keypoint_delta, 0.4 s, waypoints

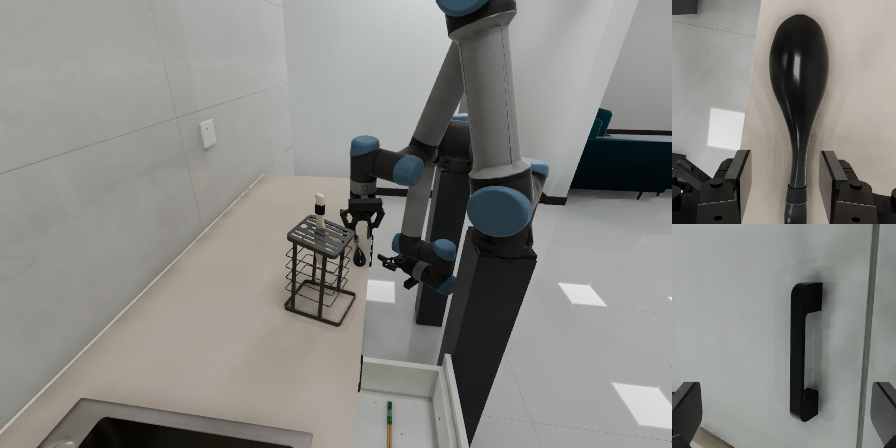R 207 732 1104, -66 0 75, -75 1 -66, 85. L 78 502 864, 1 99 11, -100 1 -2, 36. Camera 952, 0 48 88, 100 0 0

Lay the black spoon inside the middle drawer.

R500500500503500503496500497 L494502510492499499501501500
